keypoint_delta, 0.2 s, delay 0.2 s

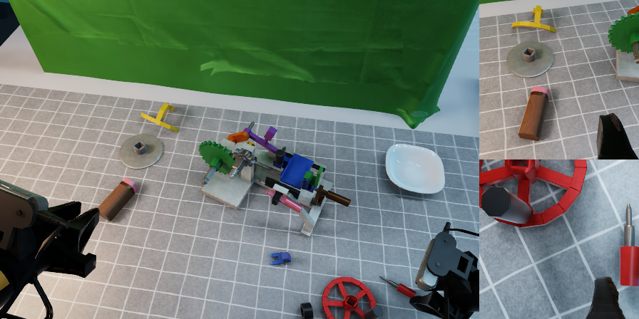R 317 622 154, -33 93 17, 57 5 82, 29. L -218 427 208, 29 54 79, 93 3 -35, 24. Camera 661, 0 82 58, 100 0 0

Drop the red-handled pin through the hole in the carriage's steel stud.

R492524504509502511505498503 L500500500496500502504500498
